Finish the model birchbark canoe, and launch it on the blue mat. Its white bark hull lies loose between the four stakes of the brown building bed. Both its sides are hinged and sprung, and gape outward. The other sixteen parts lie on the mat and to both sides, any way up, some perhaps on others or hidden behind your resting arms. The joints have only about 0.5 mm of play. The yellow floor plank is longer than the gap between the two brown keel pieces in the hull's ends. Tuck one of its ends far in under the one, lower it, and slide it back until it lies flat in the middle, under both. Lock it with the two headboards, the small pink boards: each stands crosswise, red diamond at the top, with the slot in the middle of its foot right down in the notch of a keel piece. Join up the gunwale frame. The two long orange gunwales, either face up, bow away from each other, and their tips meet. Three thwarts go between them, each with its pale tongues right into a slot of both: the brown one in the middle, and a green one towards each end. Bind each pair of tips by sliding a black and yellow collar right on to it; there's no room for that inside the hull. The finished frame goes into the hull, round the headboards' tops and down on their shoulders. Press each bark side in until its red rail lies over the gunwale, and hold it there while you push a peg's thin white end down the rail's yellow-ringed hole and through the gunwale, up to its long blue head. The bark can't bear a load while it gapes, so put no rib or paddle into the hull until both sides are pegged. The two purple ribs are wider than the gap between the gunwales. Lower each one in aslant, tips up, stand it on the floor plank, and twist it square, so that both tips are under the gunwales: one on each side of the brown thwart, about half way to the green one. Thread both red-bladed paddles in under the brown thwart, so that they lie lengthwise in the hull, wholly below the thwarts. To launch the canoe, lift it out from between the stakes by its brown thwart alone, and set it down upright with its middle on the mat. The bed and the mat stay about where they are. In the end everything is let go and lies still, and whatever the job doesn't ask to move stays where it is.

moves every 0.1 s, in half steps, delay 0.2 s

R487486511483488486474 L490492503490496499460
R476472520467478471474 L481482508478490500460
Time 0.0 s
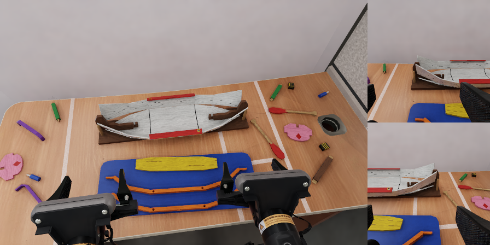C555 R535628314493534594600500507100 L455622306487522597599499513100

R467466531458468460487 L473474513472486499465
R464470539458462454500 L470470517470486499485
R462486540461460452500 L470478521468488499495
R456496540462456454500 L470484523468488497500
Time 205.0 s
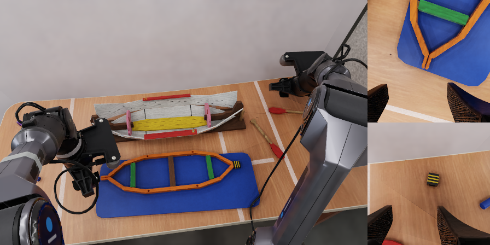C555 R584654389507585552600496494053 L442649319498600507538507408069

R515492514506508501500 L500506500490536499473
R511490509504504498500 L500506500492526499493
R511490509 L500504498494516499500
R509492507 L502504496494508499500
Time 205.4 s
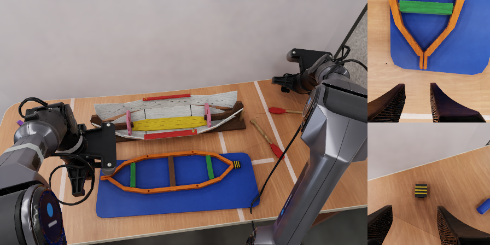C555 R587655393509583555598501483053 L442650320499600503515503401029

R510494505 L502502496494504499500
R508496503
R506498501
hold
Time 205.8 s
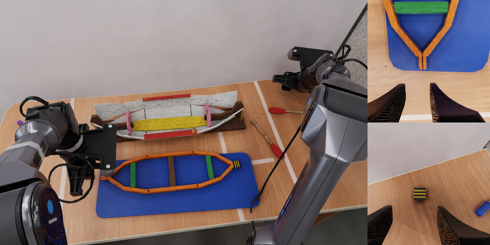C555 R587654394510582556598501482053 L442650320499600503511503401028

hold
hold
hold
hold
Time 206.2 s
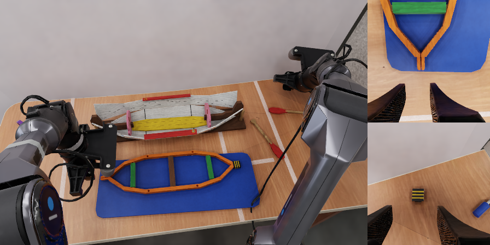C555 R588654394510582556598500481053 L442651319500600501511501401028

L514512501
L528526503
L530538501
L526546501
L516542502
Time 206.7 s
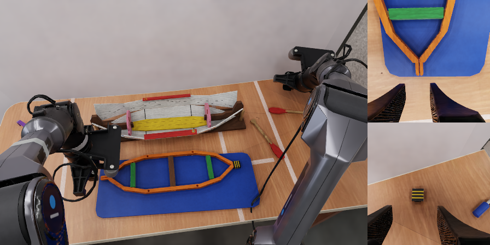C555 R588654394510582556598500481053 L445652319500600499509499400028

L508536503
L504528500
L502522500
L500516498
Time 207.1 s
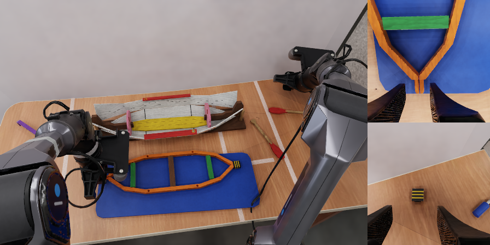C555 R588654394510582556598500481053 L447658320500600500509500400028

L500510498
L500506498
L500506498
L500506498500496498478
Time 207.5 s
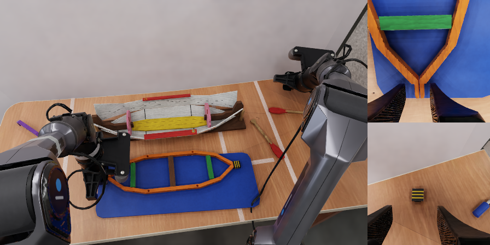C555 R588654394510582556598500481053 L448660320500600500509500400028

L500504498500498498478
L500502498500498500491
hold
hold
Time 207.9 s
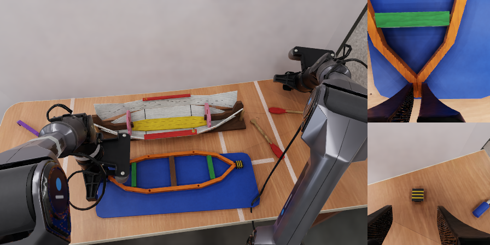C555 R588654394510582556598500481053 L448661319500600499509499400009

hold
L504500498
L510498499
L514498499
L518498500
L516498500
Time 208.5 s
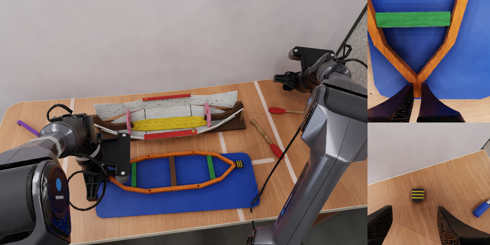C555 R588654394510582556598500481053 L448661319500600499510499401009

L512498499
L508498499
L506498499
L506498499
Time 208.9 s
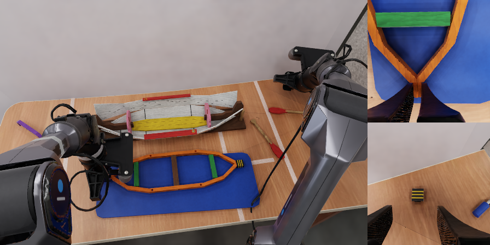C555 R588654394510582556598500481053 L449661320499600499511500401009

L504498498
hold
hold
hold
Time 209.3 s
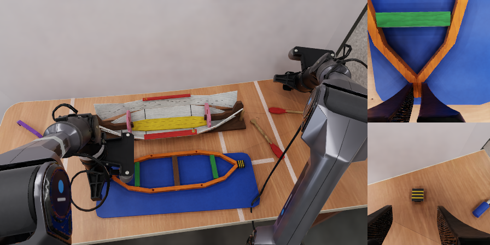C555 R588654394510582556598500481053 L450661320499600500510500401009

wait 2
R500510520500498500480 L500498502500500498518
R502522538500498500480 L500498502500500498518
R502530540500498500491 L500498500500500500510
R499536532
